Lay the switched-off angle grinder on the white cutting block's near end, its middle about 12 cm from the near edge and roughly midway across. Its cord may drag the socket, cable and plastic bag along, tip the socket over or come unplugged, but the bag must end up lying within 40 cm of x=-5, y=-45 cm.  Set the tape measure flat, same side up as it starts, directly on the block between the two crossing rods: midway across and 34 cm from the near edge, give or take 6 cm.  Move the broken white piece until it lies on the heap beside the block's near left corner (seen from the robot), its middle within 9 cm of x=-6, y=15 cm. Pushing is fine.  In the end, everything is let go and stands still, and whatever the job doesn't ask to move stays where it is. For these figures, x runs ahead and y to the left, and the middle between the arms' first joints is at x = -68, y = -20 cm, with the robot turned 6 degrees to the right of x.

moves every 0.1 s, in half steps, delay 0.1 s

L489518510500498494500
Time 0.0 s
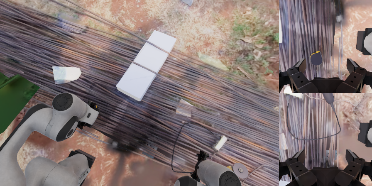C575 R567722217502600501461502408085e518639107 L429726276499600496458496409085e379639172

L477536520500496487500
L461560530498494480500
L450580533496492474500
L448590534495492472500
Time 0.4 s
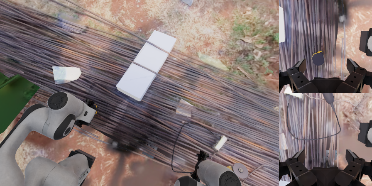C575 R567722217502600501461502408085e518639107 L426729280505600497460500408085e378639173

L452592533495490472500
L456592533495490472500
L460590532496492474500
L461592534496492474500
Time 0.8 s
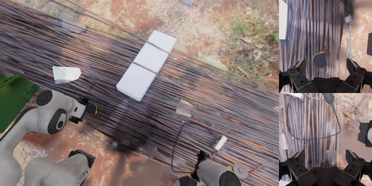C575 R567722217502600501461502408085e518639107 L418740285519598497464504407085e378637178

L461592534494492475500
L460594532494492477500
L463596533493492479500
L466596532493494479500
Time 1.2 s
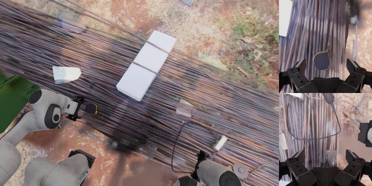C575 R567722217502600501461502408085e518639107 L411752290533594497469508405085e378634189

L467596534494494481500
L464594539494494481500
L461594542494494483500
L459592543494496487500
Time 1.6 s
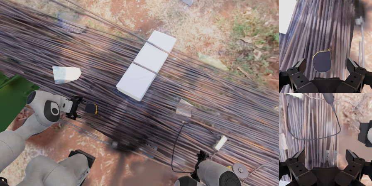C575 R567722217502600501461502408085e518639107 L407764293546589498474511404085e380632204

L465574535494498496500
L471566528492500496500
L479554526494500494500
L482548523495500491500
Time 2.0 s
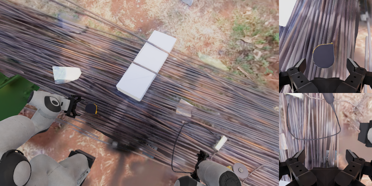C575 R567722217502600501461502408085e518639107 L402774297551586498477511403085e388633221

L481544519496500493500
L482538516496500495500
L485532513496500495500
L487528513496498495500
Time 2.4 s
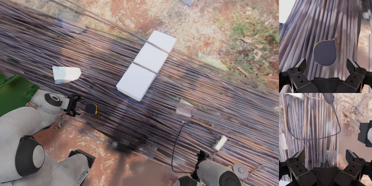C575 R567722217502600501461502408085e518639107 L400779300554584497478511403085e395635231

L487526513498498494500
L489526512498498494500
L490526509498498494500
L494522508
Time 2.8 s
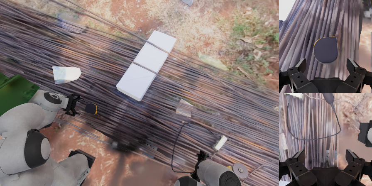C575 R567722217502600501461502408085e518639107 L399782301555583497479511403085e397637236

L497516505
L499512504
L502510506
L502508506
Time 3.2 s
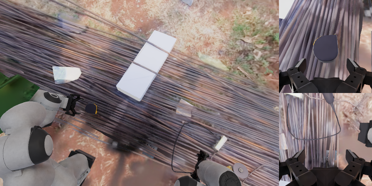C575 R567722217502600501461502408085e518639107 L398783301555583497479510403085e398638238

L501508504
L499510503
L499508503
L499506503
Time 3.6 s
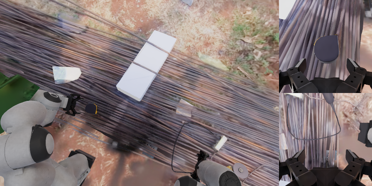C575 R567722217502600501461502408085e518639107 L398784302557582497479510403085e399638239

hold
hold
hold
L502496499
